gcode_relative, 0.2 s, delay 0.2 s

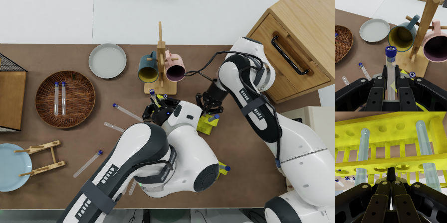R 578 -127 104, -57 37 -73, -54 -84 0, 0. L 606 63 262, 62 34 -71, 41 -91 -7, 15. Camera 464 36 897, 16 -3 -99, -1 -100 2

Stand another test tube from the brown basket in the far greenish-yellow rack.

T1 G91 G1 X0.0 Y0.0 Z0.0 A0.0 B0.0 C0.0 S0.0
T2 G91 G1 X-0.3 Y-19.1 Z-3.8 A1.8 B-5.6 C-2.4 S0.0
